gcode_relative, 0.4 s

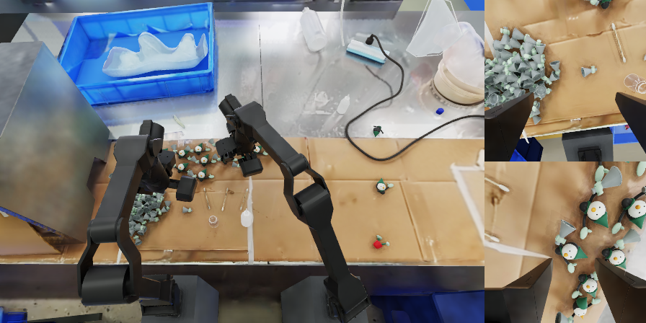R 427 31 60, 10 6 -99, 94 31 12, 44. L 265 245 122, -1 0 -100, -18 -98 0, 86. Camera -21 24 833, 48 1 -87, 1 -100 -1

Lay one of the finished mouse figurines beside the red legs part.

T1 G91 G1 X-1.7 Y-1.6 Z-33.7 A-2.1 B3.0 C0.2 S46.1
